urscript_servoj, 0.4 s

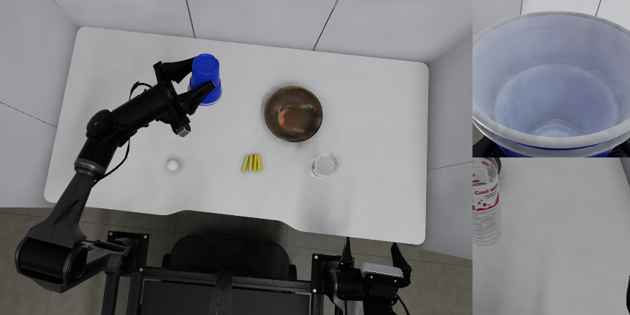R joints -1 -2 -26 -8 65 -1, 101 -330 233, 85 -8 -52, -2 -99 11, 100. L joints -9 89 -66 61 -57 110, 400 92 430, 54 -81 22, 84 51 -21, 55. Camera 155 -1 1017, 16 2 -99, 11 -99 0
servoj([-0.0227, -0.0383, -0.4497, -0.1432, 1.1379, -0.0102]) # right
rq_move(0) # right
servoj([-0.1510, 1.5597, -1.1556, 1.0661, -1.0021, 1.9251]) # left
rq_move(114) # left

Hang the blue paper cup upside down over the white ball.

servoj([-0.1503, 1.5546, -1.1526, 1.0537, -1.0027, 1.9308]) # left
rq_move(117) # left
